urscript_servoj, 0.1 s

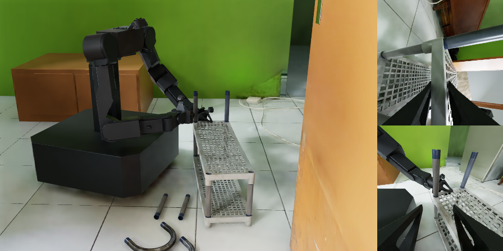R joints -8 6 31 -89 -9 55 12, 291 121 337, 7 98 -18, 100 -7 5, 60. L joints -6 -45 -34 80 114 -23 -1, 364 284 242, 86 -44 -25, 11 -31 94, 32. Camera 946 -1666 972, -32 88 -34, 94 34 0
servoj([-0.1427, 0.1053, 0.5433, -1.5562, -0.1556, 0.9624, 0.2084]) # right
rq_move(101) # right
servoj([-0.1089, -0.7774, -0.5948, 1.4012, 1.9853, -0.4005, -0.0133]) # left
rq_move(173) # left

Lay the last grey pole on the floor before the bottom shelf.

servoj([-0.1338, 0.0399, 0.5676, -1.5062, -0.1178, 0.9377, 0.1424]) # right
rq_move(96) # right
servoj([-0.1155, -0.7802, -0.5973, 1.4014, 1.9839, -0.3857, -0.0076]) # left
rq_move(187) # left
